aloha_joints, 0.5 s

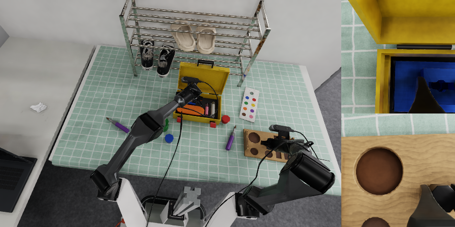R joints -35 94 -38 41 23 -68, 281 -433 28, 43 -2 -90, -5 -100 0, 26. L joints -39 145 -133 21 62 -43, 496 -8 40, 44 5 -90, -5 -100 -8, 36. Camera -117 40 910, 50 3 -87, 11 -99 3
[-0.673, 2.525, -2.314, 0.366, 1.075, -0.750, 0.36, -0.607, 1.640, -0.658, 0.710, 0.403, -1.181, 0.26]

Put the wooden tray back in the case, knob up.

[-0.678, 2.420, -2.042, 0.455, 0.825, -0.885, 0.00, -0.607, 1.640, -0.658, 0.710, 0.403, -1.181, 0.00]
